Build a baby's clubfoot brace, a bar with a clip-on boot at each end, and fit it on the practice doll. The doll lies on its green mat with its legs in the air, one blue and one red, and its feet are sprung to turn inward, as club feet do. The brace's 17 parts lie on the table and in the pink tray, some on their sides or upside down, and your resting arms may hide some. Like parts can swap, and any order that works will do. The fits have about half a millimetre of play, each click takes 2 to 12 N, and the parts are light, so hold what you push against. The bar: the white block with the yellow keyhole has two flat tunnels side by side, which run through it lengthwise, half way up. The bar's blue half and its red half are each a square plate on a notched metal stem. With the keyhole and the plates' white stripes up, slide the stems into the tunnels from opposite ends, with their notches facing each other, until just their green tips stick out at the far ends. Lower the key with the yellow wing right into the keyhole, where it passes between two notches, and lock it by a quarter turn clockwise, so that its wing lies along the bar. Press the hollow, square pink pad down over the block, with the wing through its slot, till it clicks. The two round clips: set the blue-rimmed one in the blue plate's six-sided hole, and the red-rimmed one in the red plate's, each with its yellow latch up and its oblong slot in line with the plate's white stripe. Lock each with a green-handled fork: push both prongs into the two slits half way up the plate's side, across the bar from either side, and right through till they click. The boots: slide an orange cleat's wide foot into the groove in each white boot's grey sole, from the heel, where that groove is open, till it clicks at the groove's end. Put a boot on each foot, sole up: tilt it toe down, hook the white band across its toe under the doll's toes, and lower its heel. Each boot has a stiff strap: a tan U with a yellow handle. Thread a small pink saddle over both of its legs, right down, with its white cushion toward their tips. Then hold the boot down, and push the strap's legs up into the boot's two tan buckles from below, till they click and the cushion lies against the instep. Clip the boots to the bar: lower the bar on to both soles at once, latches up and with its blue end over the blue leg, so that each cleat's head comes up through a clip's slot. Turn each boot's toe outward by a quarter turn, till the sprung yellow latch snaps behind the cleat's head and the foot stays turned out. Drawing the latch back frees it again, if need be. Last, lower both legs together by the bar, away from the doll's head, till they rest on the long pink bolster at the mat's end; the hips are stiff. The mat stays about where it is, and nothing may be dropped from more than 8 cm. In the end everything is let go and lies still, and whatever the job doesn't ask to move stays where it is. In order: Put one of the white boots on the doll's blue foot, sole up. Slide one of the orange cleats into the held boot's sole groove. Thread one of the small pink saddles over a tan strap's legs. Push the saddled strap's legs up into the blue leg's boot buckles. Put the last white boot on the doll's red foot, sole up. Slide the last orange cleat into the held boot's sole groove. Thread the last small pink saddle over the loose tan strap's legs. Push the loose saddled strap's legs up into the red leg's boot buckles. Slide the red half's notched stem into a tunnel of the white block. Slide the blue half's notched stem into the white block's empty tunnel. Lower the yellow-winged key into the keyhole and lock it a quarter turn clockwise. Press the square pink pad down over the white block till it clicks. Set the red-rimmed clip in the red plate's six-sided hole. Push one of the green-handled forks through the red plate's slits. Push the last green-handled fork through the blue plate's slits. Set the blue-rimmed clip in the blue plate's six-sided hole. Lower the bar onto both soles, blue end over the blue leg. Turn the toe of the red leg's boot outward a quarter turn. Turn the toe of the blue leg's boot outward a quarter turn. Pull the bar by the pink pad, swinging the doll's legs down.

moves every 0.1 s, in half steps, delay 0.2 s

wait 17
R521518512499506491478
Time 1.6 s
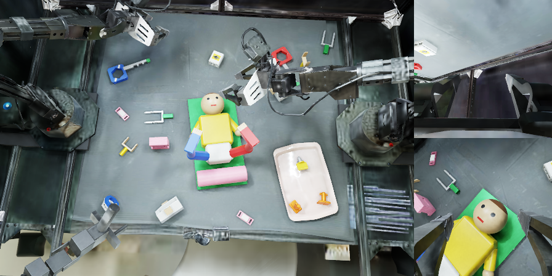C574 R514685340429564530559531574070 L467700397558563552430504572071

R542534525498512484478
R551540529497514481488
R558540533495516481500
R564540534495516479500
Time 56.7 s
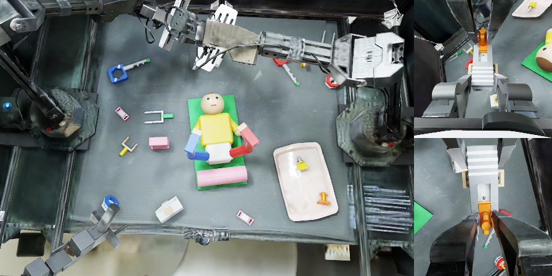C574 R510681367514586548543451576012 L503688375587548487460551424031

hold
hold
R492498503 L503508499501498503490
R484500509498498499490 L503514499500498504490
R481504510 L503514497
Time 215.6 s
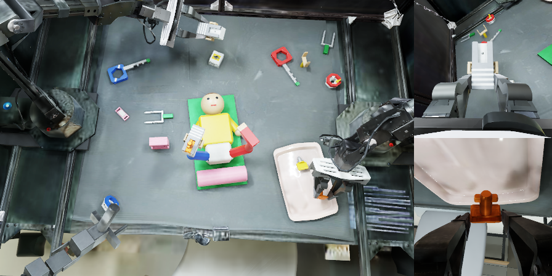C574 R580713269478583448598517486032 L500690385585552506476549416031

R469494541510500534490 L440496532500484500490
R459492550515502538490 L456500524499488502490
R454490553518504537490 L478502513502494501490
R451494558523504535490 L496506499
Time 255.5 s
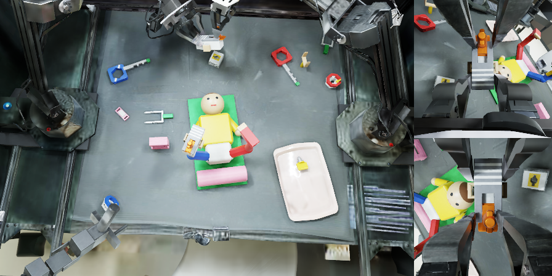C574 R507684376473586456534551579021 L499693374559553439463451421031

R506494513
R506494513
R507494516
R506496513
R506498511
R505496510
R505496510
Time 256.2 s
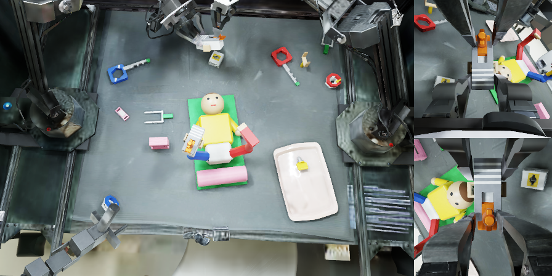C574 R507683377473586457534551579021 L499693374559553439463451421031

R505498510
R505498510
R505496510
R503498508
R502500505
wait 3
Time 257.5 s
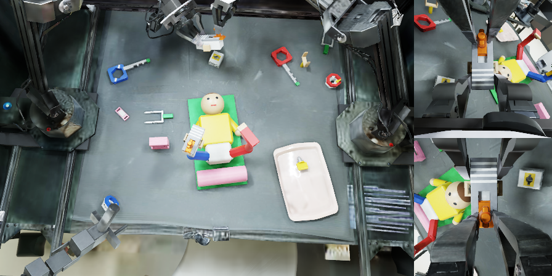C574 R508683378472586458534550580012 L499693374559553439463451421031

R497504497
R497504497
R497504497
R497504497
R497504497
R497504497
R497506497
R497504497
R497504497
R497504497
R497504497
R497504497
R497504497
R492506499 L503500499
R485508500 L505498498
R483508500 L506498500
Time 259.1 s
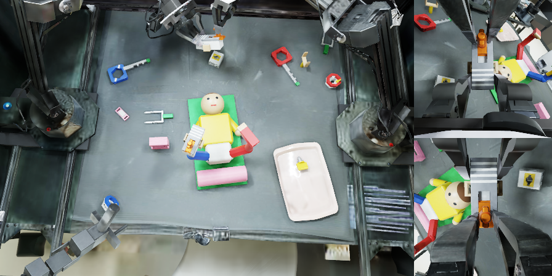C574 R508683378472586457534550580012 L499693374559553439463451421031

R481510499 L507496498
R479510498 L506498496
R479508498 L505498493
R484508496 L507496494
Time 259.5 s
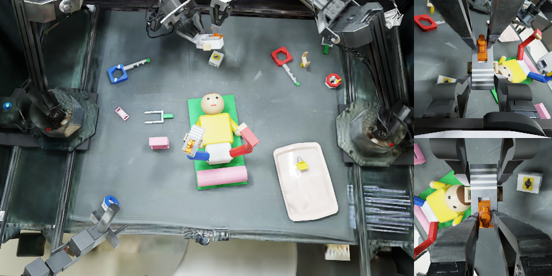C574 R506684379472586457534551579012 L499693375560553440464451421031

R488504493 L508496490
R488506491 L509494488
R488506491 L509494488
R488506493 L508494490
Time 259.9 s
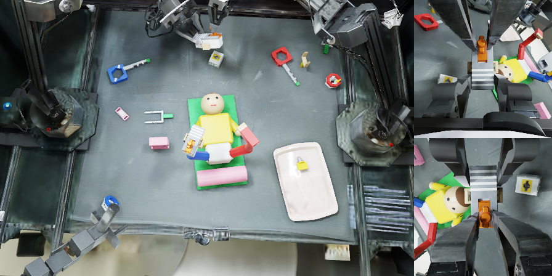C574 R505684380473586457534550579012 L499694376560553440464451421031

R488506493 L509494488
R488504491 L508494490
R490504492 L508496490
R490504492 L508496490
R490506492 L507496492
R488504491 L505496491
R490506492 L505496491
R490506492 L505498491
R490506492 L507498492
R488504491 L505498491
R490506492 L507496492
R490506494 L505496493
R490506494 L505496491
R490504494 L505498491
R490504492 L505498491
R495502496500500500540 L507496492
R500502500500500500540 L505498491
R500500500500500500540 L502498494
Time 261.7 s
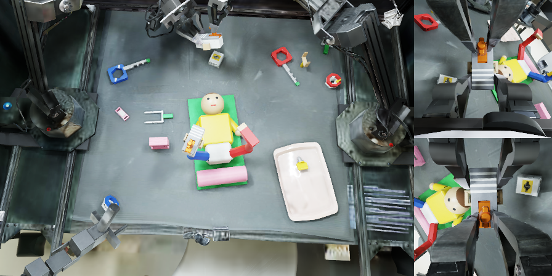C574 R505684380472586457535551579016 L499693375560553440464450421031

R501500498500500500530 L495502509
R500500496500498500516 L490502515
R501500496498498499506 L490504515
R506478507 L489504517
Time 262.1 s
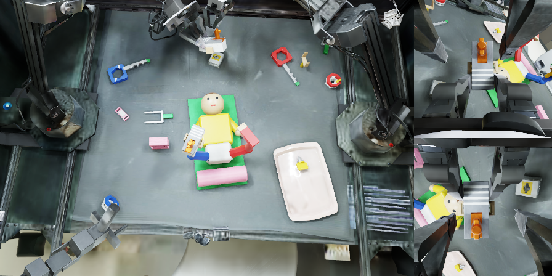C574 R504684380472586458535550579066 L501693372559552438462450422031

R510454519 L489502517
R517436511503502497500 L489502517
R525428497506504496500 L489504517
R516448491506504496500 L490504515
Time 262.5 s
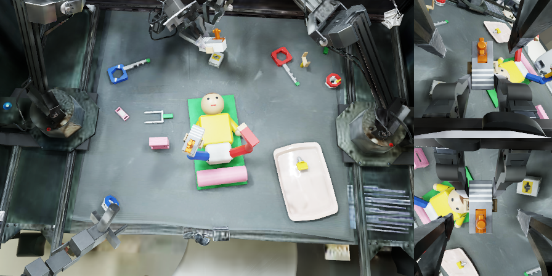C574 R505679381472586457535550579069 L501693372559552438462450422031

R502444473509506499500 L504498495507502498490
R493438457510508497500 L517492472512508496490
R485424438511508498500 L529486453517514494490
R489444451509504499500 L518486464516512493490
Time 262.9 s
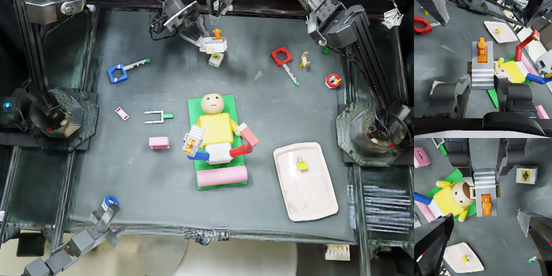C574 R507672381473588461541547578069 L502693371558553438461451422031

R494440450511504500500 L515484467516512491490
R499430448513510501500 L517482468517512489490
R500426440513512499500 L524478456519514490490
R497446452509506499500 L514482469516512493490
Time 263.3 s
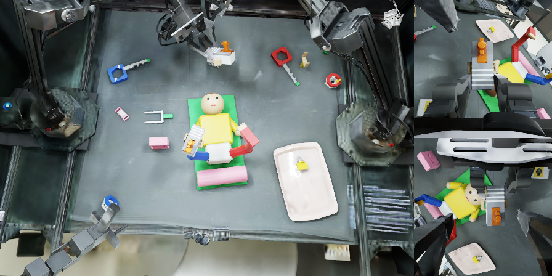C574 R504663373472590467545542579069 L508691362555555437453458422031

R500456446507506498500 L513482466516512491490
R502456439510512497500 L514478465518512488490
R504446431512516496500 L518476453518514486490
R505450416513516494500 L520474443518516486490
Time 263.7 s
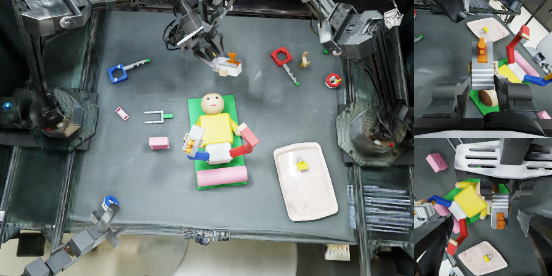C574 R504655365472592473551538577069 L512689353552557437445465424031

R509464411512516492500 L517474445518516486490
R513468413514518492500 L516474448518514486490
R520476416516518493500 L513472449518514486490
R525488415516518493500 L513472451517514485490
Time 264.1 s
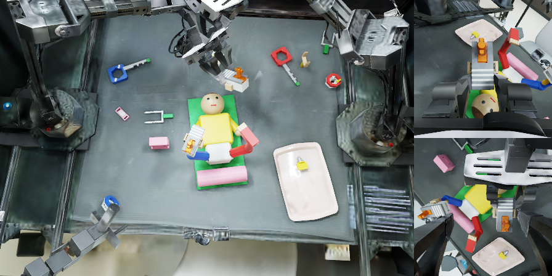C574 R504648351472595483561531573069 L517686341550558436435475428031

R526492418516520493500 L511474451517514485490
R533496421517520494500 L510474452517514485490
R539502423519518497500 L507474454515514484490
R542504424520518497500 L507472455515512482490
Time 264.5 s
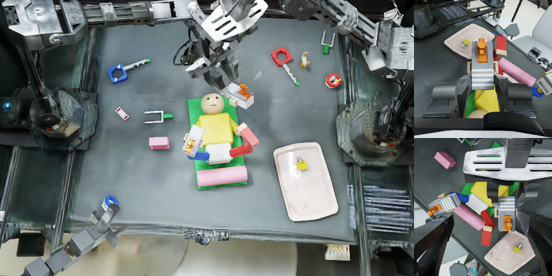C574 R507646337475596494571523567070 L519682329548559435427485433031

R529504453513510499500 L502480477511508487490
R533510455515508500500 L503482482511506489490
R543520457519514501500 L504486478511508489490
R549520442523514502500 L505482472512508485490
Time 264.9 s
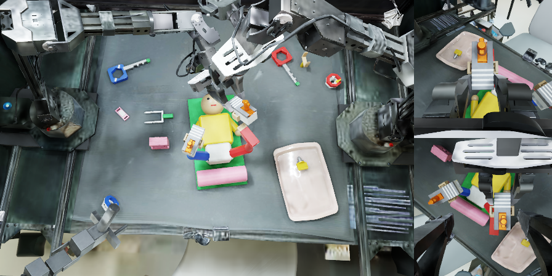C574 R512646325475597504577517561070 L521679319546560434422493438031

R548532437525510503500 L504490478509506488490
R547542445526508504500 L505504493507502492490
R543546457525508501500 L504514506506500496490
R538554463523504501500 L502514516505498498490
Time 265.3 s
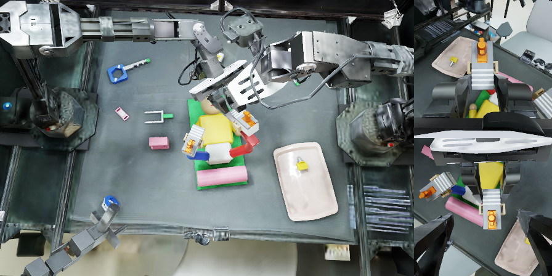C574 R520650315473595517582513556070 L522678312546559434418499442031

R531562469524502499500 L499514514
R525560475522500498500 L499512514
R518542486516500498500 L498512516
R516536491513498499500 L495514517
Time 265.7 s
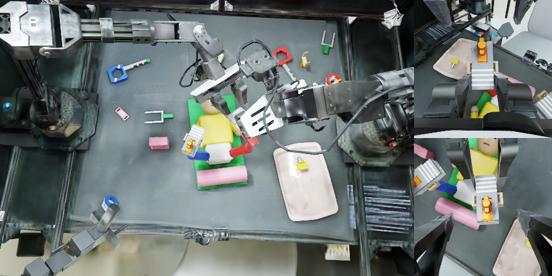C574 R525659308473592529584508554070 L523678311547559435419501442031

R516534493513498499500 L497514518
R514534491513498499500 L498512516
R513528490511498498500 L497514518
R511524494511498500500 L498514516
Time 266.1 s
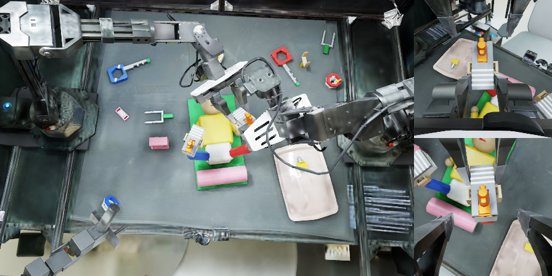C574 R528664305473590534584504555070 L523678311547559435418501442031

R510522497511498500500 L496514516
R510522497509498499500 L496514516
R510520497509498499500 L497516518
R510520497509498499500 L496514516
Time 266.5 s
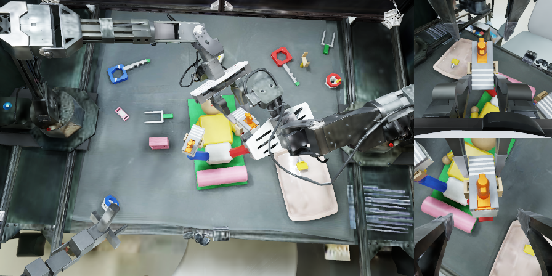C574 R529668303472589537583503555070 L523678311547559435419501442031

R507514498509500499500 L497514518
R504510500507500498500 L495514517
R505508504505500498500 L497514518
R505508504505500498500 L498510516
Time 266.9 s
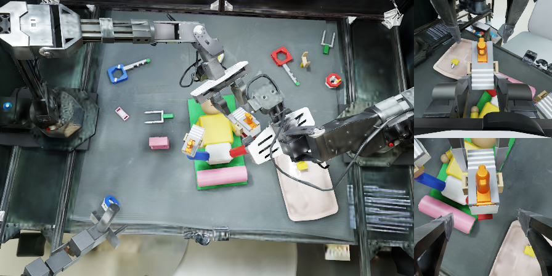C574 R530670302472588539583502556070 L523678311547559435418501442031

R504508506505500498500 L498510516
R502508505505500498500 L498510516
R504508506505500498500 L499510519
R502508505505500498500 L498510516
R505508504505500498500 L499512514
R502508505505500498500 L497512514
R502508505505500498500 L498510516
R502508505505500498500 L498510516
R502508505505500498500 L498510516
R502508505505500498500 L499510514
R502508505505500498500 L498510516
R504508506505500498500 L497516518
R503508503 L497522518504498500490
R503506503 L499524519505496498490
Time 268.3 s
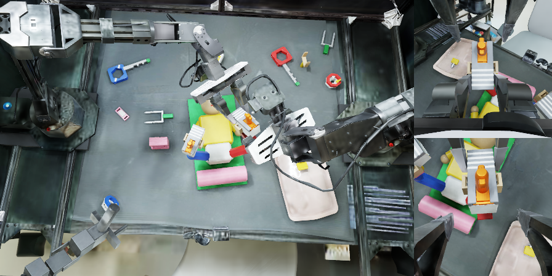C574 R530670302472587539583502556070 L523678311547559435418501442031

R504504501 L497526518504496500490
R503506503 L498526516504496500490
R501506503 L499520514
R502506501 L497516514
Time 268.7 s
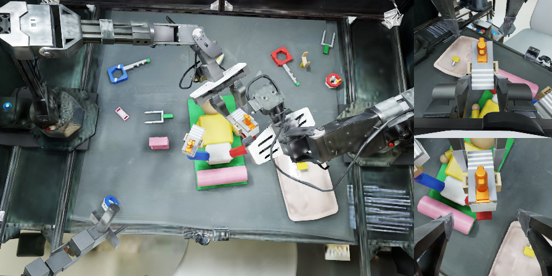C574 R530670302472587540583502556070 L523681312548560436419503442031

R502506501 L498512512
R502506501 L498512512
R502506501 L498508512
R503504503 L498510512
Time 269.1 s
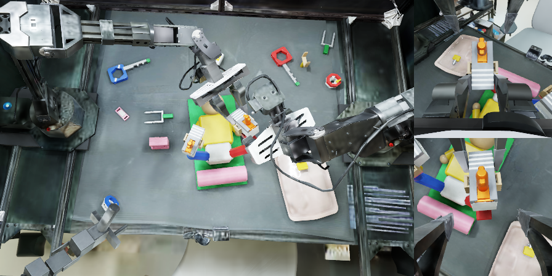C574 R530670302472587540583501556070 L523682312549560437419504441031

R502506501 L498510512
R501506503 L498510512
R504504501 L498510512
R502506501 L498510512
R502506501 L498508510
R501506503 L499506508
R501506503 L500506506
R502506501 L498504506
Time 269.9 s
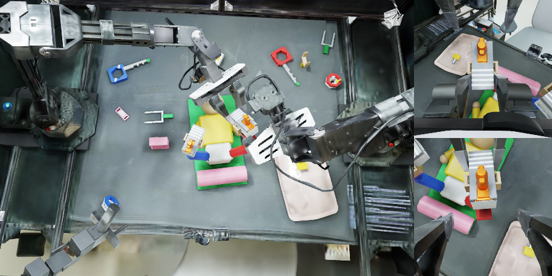C574 R530670302472587540583502556070 L522683312549560437419504441031

R502506501 L500502506
R502506501 L500502506
R504506501 L500502506
R501504503 L500502506
R501506503 L500502506
R504504501 L500502506
R502506501 L499502508
R502506501 L499502504
R501506503
R501506503
R504506501
R503506503
R502506501 L501498496
R501506503 L502496490499502497490
R502506501 L504494484497504497490
R504504501 L503492482494504498490
